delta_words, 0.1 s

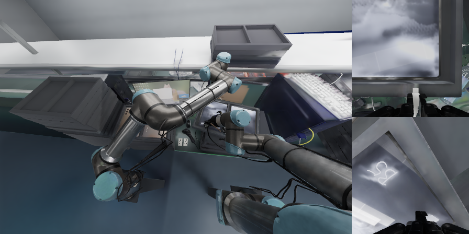R 159 670 363, -28 86 42, -84 0 -55, 0. L 241 656 598, 0 100 0, -93 0 37, 11. Camera 1033, -7 85 53, 100 9 0

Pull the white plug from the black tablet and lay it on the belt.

R up 6 away 1 close 1 L left 3 up 6 away 1 tipaway 0 close 11
